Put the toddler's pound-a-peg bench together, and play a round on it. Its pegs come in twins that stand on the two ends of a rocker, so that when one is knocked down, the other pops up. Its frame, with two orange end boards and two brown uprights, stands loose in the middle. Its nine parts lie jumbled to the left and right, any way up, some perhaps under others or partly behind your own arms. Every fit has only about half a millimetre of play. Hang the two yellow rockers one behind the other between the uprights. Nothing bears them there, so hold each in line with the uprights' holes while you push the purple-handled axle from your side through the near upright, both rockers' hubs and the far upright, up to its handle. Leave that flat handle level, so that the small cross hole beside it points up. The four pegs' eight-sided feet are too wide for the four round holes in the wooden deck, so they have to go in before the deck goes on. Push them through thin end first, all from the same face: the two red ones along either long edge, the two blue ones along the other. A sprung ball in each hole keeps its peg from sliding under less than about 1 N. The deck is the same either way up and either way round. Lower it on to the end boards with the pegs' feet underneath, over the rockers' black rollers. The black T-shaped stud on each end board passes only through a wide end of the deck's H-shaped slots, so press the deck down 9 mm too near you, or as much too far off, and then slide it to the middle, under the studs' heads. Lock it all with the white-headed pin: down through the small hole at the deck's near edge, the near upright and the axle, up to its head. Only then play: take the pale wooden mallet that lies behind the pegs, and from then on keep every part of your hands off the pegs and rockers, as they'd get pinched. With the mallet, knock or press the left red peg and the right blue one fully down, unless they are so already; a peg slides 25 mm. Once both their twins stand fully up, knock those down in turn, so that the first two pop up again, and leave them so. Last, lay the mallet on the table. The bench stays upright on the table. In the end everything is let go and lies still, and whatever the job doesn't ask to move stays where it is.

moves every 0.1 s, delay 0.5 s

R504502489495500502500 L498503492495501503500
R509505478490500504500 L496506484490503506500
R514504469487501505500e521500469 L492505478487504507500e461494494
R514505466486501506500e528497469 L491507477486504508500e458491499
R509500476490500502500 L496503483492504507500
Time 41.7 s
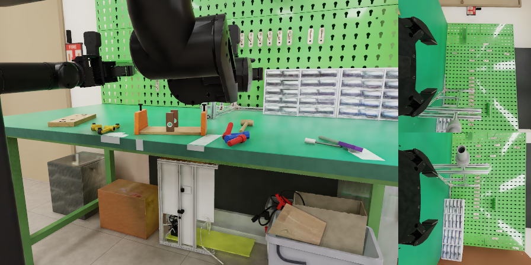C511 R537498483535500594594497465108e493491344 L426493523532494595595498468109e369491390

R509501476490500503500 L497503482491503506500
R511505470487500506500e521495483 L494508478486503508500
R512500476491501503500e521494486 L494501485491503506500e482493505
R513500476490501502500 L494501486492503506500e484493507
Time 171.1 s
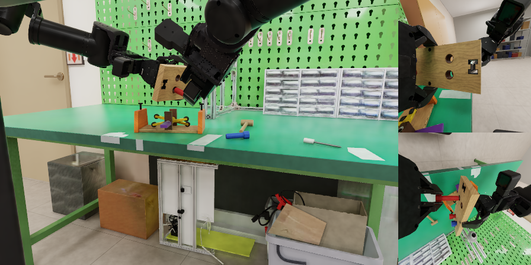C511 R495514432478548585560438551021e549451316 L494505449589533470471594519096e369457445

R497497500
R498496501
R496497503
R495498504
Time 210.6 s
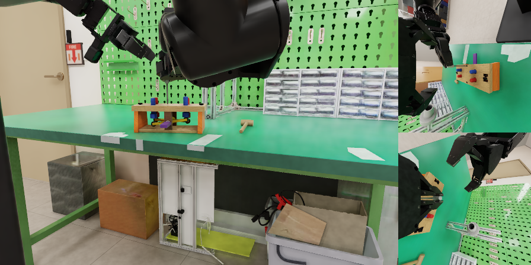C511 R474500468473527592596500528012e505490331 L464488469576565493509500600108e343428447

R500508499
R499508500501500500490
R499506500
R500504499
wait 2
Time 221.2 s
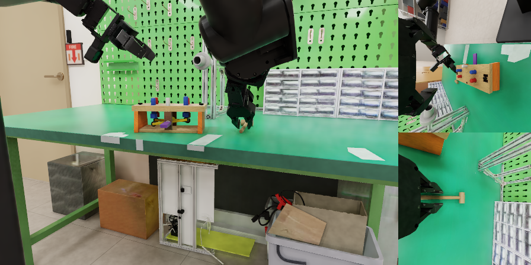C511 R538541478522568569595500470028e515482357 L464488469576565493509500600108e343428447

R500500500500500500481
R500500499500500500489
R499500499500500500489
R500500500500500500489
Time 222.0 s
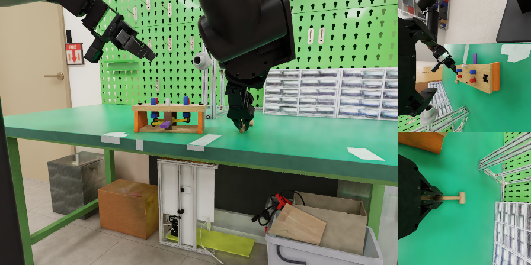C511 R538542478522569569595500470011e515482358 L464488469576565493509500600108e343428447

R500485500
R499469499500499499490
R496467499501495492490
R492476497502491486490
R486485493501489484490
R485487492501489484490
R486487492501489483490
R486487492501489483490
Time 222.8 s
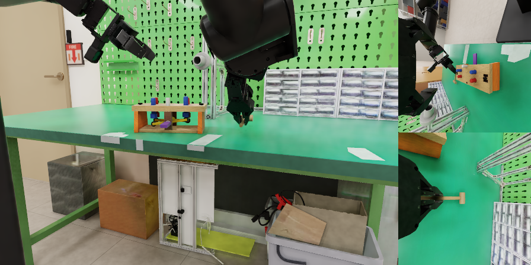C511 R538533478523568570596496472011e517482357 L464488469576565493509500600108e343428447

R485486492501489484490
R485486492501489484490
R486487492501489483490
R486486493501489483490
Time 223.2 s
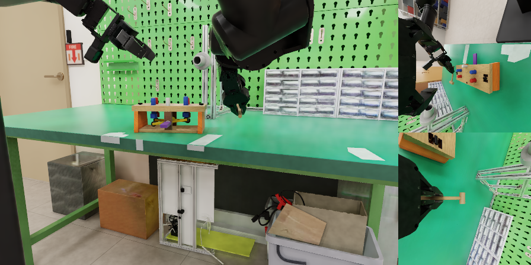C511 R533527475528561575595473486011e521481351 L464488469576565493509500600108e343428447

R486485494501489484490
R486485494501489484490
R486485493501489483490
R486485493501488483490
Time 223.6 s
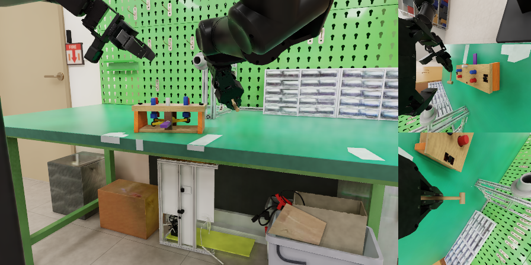C511 R528521472529552580587451500011e526478347 L464488469576565493509500600108e343428447

R486485493501488484490
R486486493501489484490
R485485493501489483490
R485486493501489484490
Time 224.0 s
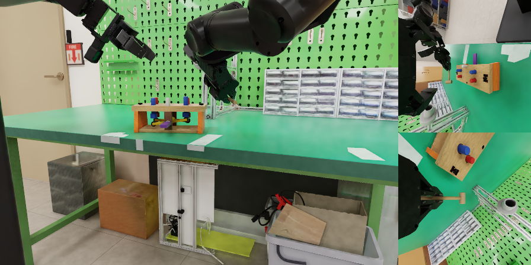C511 R523515470529544585573432511011e532474345 L464488469576565493509500600108e343428447

R486485493501489484490
R487485493501489483490
R486485493501489484490
R486486493501489484490
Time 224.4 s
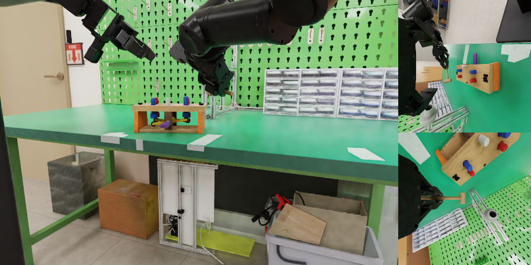C511 R517509467525536590552417520011e538469345 L464488469576565493509500600108e343428447

R487485493501489483490
R487485493501489483490
R487485494501489484490
R487486493501489484490
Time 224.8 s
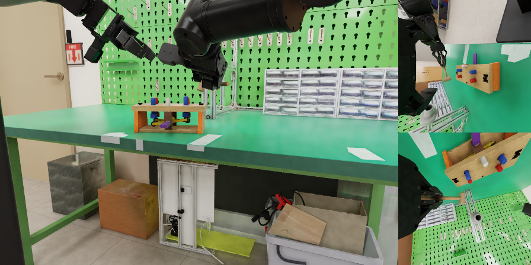C511 R512504464518530594528407524011e543463346 L464488469576565493509500600108e343428447

R488485493501490484490
R488486493501490484490
R493496496501494490490
R498506498500498496490
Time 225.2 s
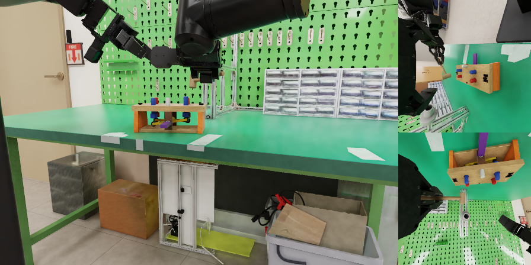C511 R507498462510525596501403525011e548456348 L464488469576565493509500600108e343428447

R498509500
R498508500501499500490
R498508499
R499509499499499499490
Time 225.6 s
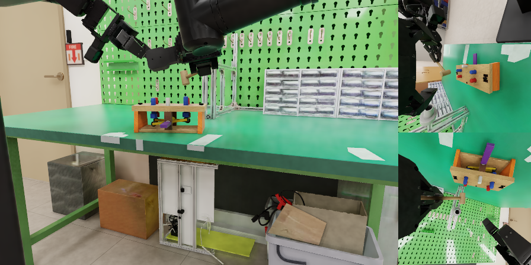C511 R502493459503522597479405522011e550451350 L464488469576565493509500600108e343428447

R498507499
R498504499
R498501500
R498501500
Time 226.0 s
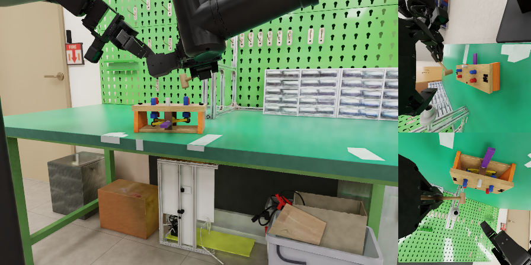C511 R502496459502522598477405521011e550451350 L464488469576565493509500600108e343428447

R498501500
R498501499
R498500499
hold
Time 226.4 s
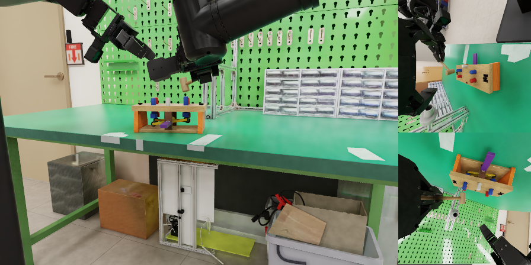C511 R502498459502522597476405522012e549452350 L464488469576565493509500600108e343428447

hold
R498508500
R498517500499500501490
R499522500
R501520500
R501518500
R501516499
R501515499
R501516499
R502511498
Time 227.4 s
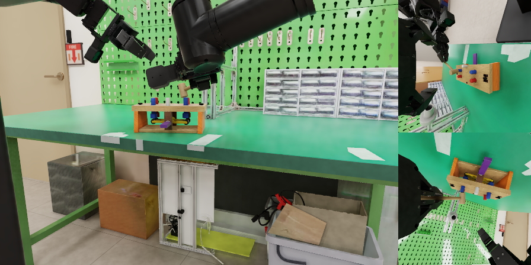C511 R501504459501522598477405522012e548455351 L464488469576565493509500600108e343428447

R502510497
R502494497
R502478497
R492469503
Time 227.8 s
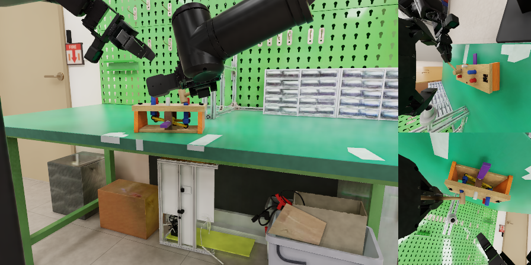C511 R501508460501521598477405520011e547457351 L464488469576565493509500600108e343428447

R482466510
R470479513
R466491515
R466499514
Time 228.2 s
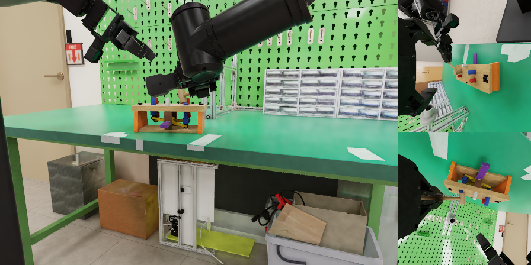C511 R501506459501524597477406524011e546456353 L464488469576565493509500600108e343428447

R467499514e477516523
R466499514e475517522
R471501512
R479508509
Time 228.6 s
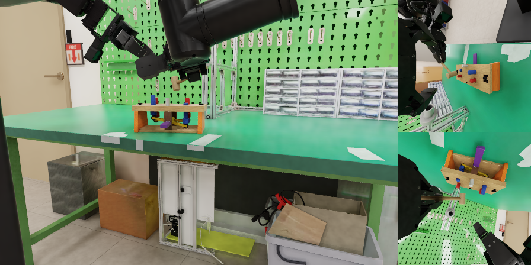C511 R491497463502524597477405523011e544456359 L464488469576565493509500600108e343428447

R487515506
R495522502
R498523501e491517489
R501521500e493515488
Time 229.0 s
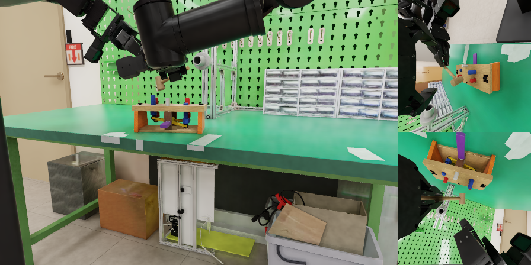C511 R478497469501523597477405523011e536462368 L464488469576565493509500600108e343428447

R503519499
R503518499
R504519498
R504515498
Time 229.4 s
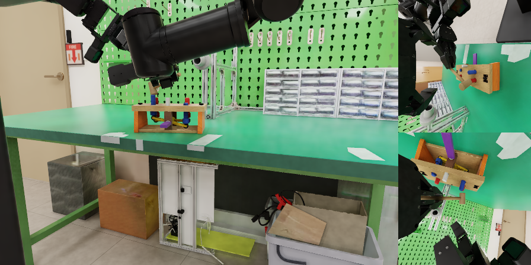C511 R474504470501522597477405522011e531466369 L464488469576565493509500600108e343428447

R505511498
R505493498
R505477498
R504468500
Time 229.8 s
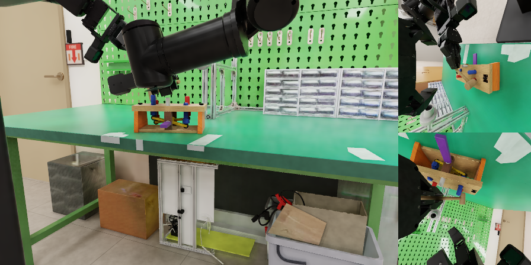C511 R474508471500521598477405520012e529469367 L464488469576565493509500600108e343428447

R502466502e508490503
R502480501e505496499
R502494501
hold
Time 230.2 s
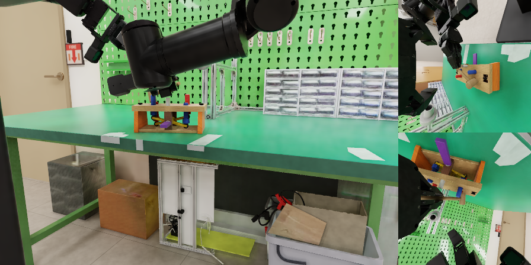C511 R475506470501524597477406524012e529468367 L464488469576565493509500600108e343428447

hold
hold
hold
R500499486500502499490
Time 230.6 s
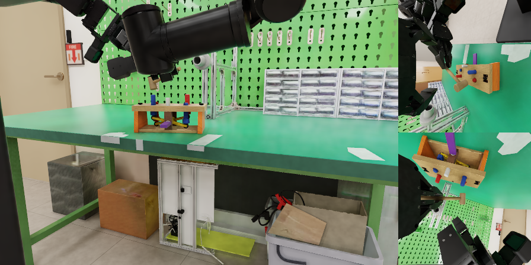C511 R475497470501523597477405523012e532466368 L464488469576565493509500600108e343428447

R499499472500503498490
R495511476
R496519486e495516482
R500523494e493519478
R503527496
R502522498
R502522498497501500490
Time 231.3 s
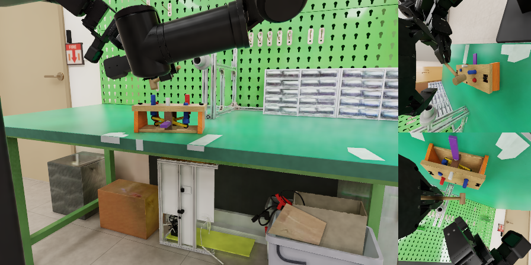C511 R475498463504523597476406523011e531467367 L464488469576565493509500600108e343428447

R502521498497501500490
R503520497e494510487
R503516497e496508488
R504512497
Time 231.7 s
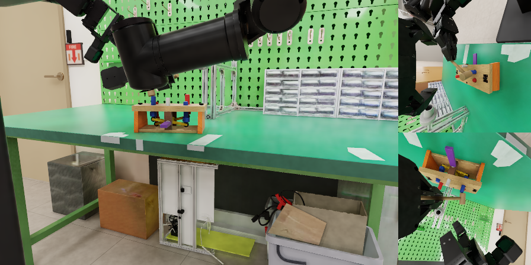C511 R474504462504521598476405521012e529472361 L464488469576565493509500600108e343428447

R504493498
R504477498
R514468501
R522466505
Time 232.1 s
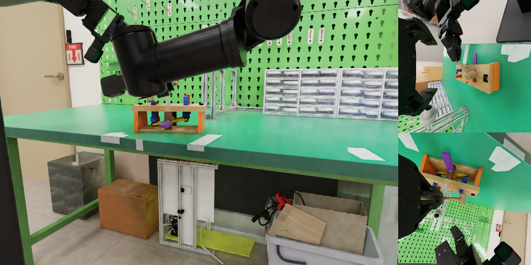C511 R473508462503522598476405522012e528474360 L464488469576565493509500600108e343428447

R533480507e523486484
R537492508e520489479
R539501506
R537500506
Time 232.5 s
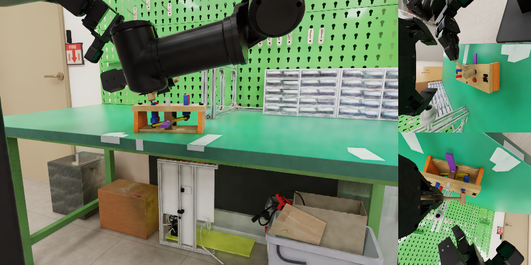C511 R475502462504524597477406525012e531472359 L464488469576565493509500600108e343428447

R537499507
R533498507
R525505505
R518514503
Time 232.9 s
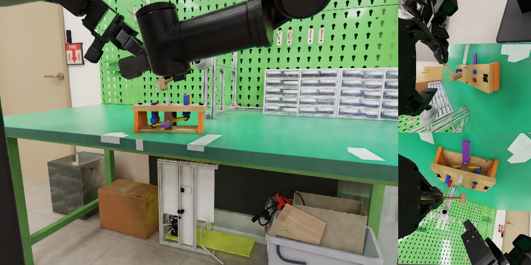C511 R488497465504524597476406524012e539466354 L464488469576565493509500600108e343428447

R509521501
R504523500
R500523499
R501523497
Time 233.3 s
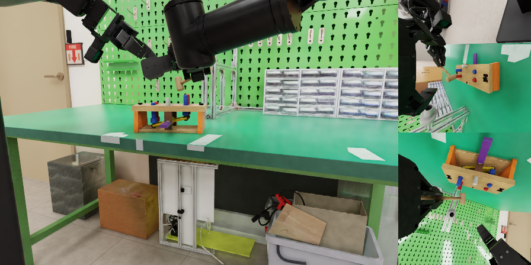C511 R500498467504523597476406524012e543462349 L464488469576565493509500600108e343428447

R501520497
R501518498
R500513498
R500510498
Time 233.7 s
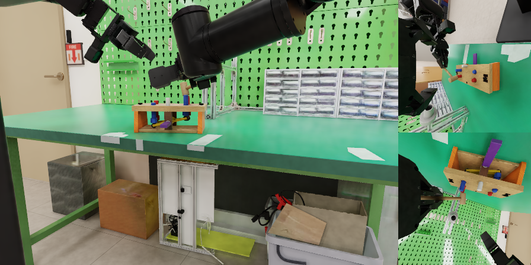C511 R502504468504522597476406522012e542463349 L464488469576565493509500600108e343428447

R501495497
R501479497
R501470498
R501466501
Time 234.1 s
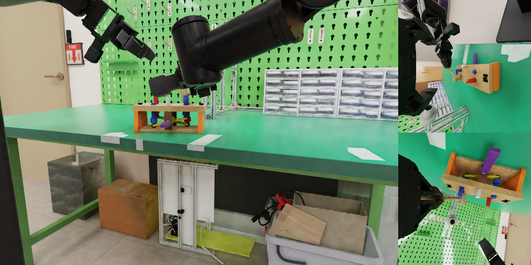C511 R502508468504521598476405522012e541464349 L464488469576565493509500600108e343428447

R501480500
R501492500
hold
hold
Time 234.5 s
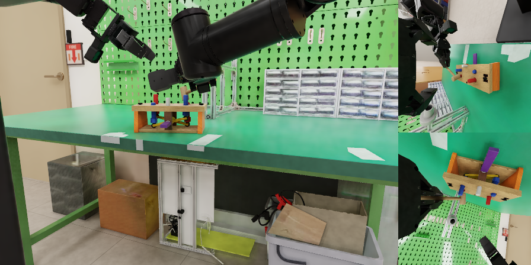C511 R502502467504525597476406525012e543463348 L464488469576565493509500600108e343428447

R504492499498501502490
R506485498496501505490
R511494497494502510490
R514508495491502513490
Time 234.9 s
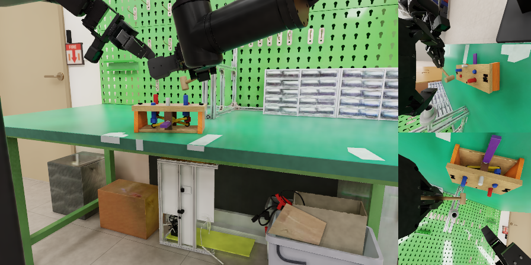C511 R502497467504524597476406524012e545460348 L464488469576565493509500600108e343428447

R516514494490503514490
R517513494490504514490
R516511494490503515490
R516509494489503515490
R519506494490504514490
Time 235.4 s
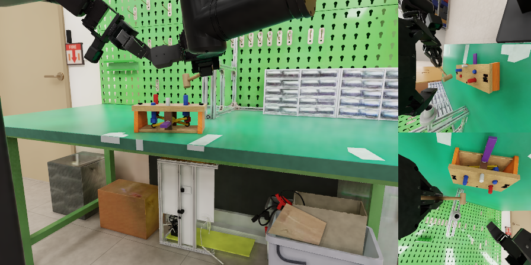C511 R506498466503535594490407535011e548457345 L464488469576565493509500600108e343428447

R519505495490504514490
R519505494489503515490
R519503495490503515490
R520502495490504514490
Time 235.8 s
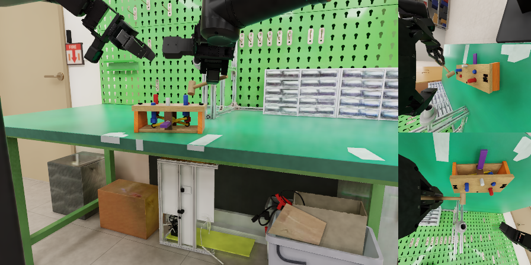C511 R511503463497550587512414550011e550453341 L464488469576565493509500600108e343428447

R519503495489504514490
R519503495489504514490
R520503496490504514490
R520507496490504514490
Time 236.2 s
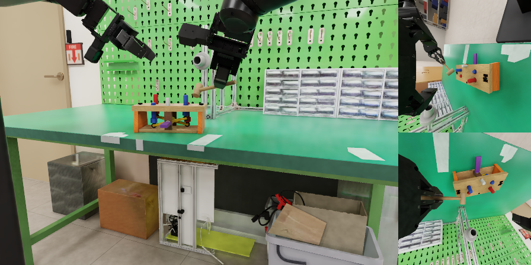C511 R517506460488562578532428562011e552449338 L464488469576565493509500600108e343428447

R520512495490504514490
R518520496490504515490
R517526496489504515490
R515532495489503514490
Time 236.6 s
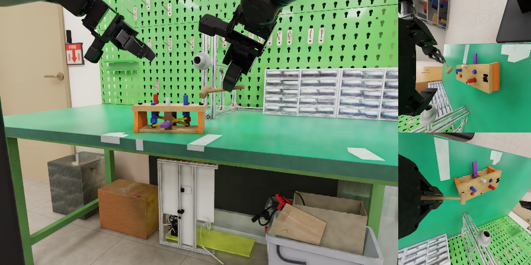C511 R524509456475571566550451571011e554447337 L464488469576565493509500600108e343428447

R514534496491503513490
R510527497493503510490
R508526496494503508490
R506525497495502508490
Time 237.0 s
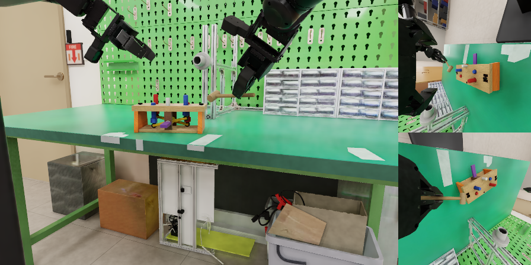C511 R530516454464574557561472574011e553448339 L464488469576565493509500600108e343428447

R506524497495502507490
R505519498495501506490
R502515500497501504490
R500512502
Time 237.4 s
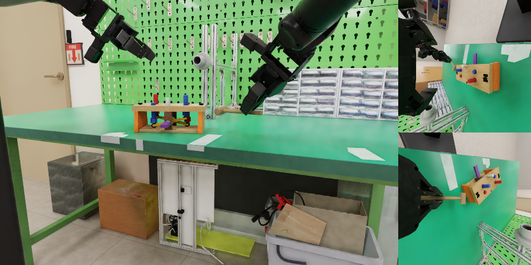C511 R535527452455574550566490574011e550453343 L464488469576565493509500600108e343428447

R499510501
R499510499
R499509499
R499509500
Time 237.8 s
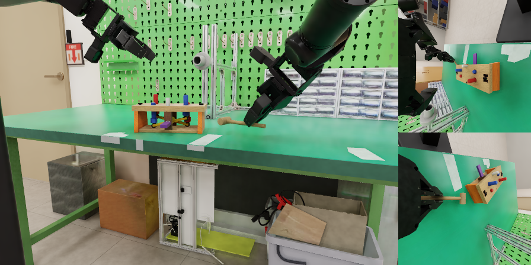C511 R537535451450573546568500574011e547457347 L464488469576565493509500600108e343428447

R500509500
R499507500
R499504499
R499502499
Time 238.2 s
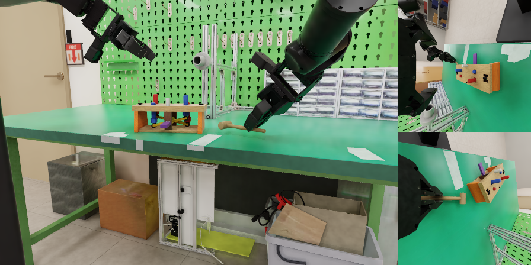C511 R537538451449573547568500573011e546458349 L464488469576565493509500600108e343428447

hold
hold
R499502500500500500514
R498502501500500500514
